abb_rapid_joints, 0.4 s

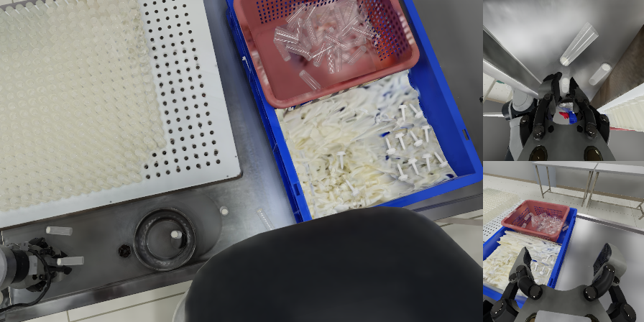R joints -95 -70 150 -119 -13 -47 73, 354 -446 251, 90 36 -25, 37 -93 1, 121. L joints -81 -12 115 -113 -104 42 -4, 230 385 23, -5 -28 -96, 99 -15 0, 13. Camera 189 28 936, 17 -4 -98, -21 -98 0
T_ROB_R: MoveAbsJ [-94.6,-70.4,149.5,-119.5,-13.4,-47.4,73.1], vmax, fine, tool0;
T_ROB_R: g_MoveTo 120.6;
T_ROB_L: MoveAbsJ [-80.7,-12.4,115.2,-112.9,-104.4,42.4,-4.1], vmax, fine, tool0;
T_ROB_L: g_MoveTo 13.2;

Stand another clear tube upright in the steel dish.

T_ROB_L: MoveAbsJ [-71.1,-23.2,104.0,-132.0,-83.3,41.5,6.6], vmax, fine, tool0;
T_ROB_L: g_MoveTo 0.0;
